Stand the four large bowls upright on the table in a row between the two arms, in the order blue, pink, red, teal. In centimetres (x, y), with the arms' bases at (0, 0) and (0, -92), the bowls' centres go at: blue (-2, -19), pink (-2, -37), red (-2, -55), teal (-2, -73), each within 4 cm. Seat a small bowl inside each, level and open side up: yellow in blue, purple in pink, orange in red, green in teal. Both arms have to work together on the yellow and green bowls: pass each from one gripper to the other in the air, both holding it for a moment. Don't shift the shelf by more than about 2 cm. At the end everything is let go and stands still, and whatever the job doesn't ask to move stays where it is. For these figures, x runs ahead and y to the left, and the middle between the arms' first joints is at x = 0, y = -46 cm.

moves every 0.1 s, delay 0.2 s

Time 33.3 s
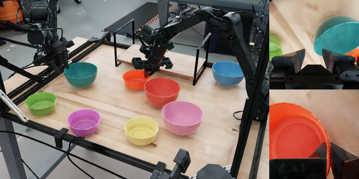C533 R511675550470593522589519542002 L423661535543587477567486573040

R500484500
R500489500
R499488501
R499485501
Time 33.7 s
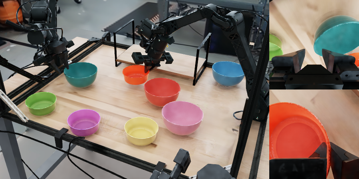C533 R511670550470593522589519542002 L423661535543587477567486573040

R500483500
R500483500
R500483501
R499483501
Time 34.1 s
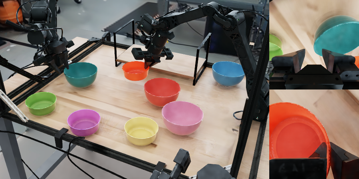C533 R510665550470593522589519542002 L423661535543587477567486573040

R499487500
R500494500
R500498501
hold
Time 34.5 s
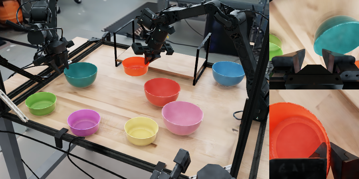C533 R510660550470593522589519542002 L423661535543587477567486573040

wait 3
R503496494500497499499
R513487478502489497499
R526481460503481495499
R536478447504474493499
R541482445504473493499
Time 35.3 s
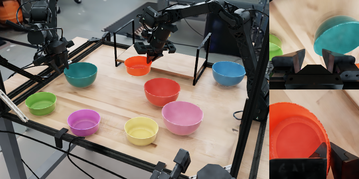C533 R516655542470593521583515554002 L423661535543587477567486573040

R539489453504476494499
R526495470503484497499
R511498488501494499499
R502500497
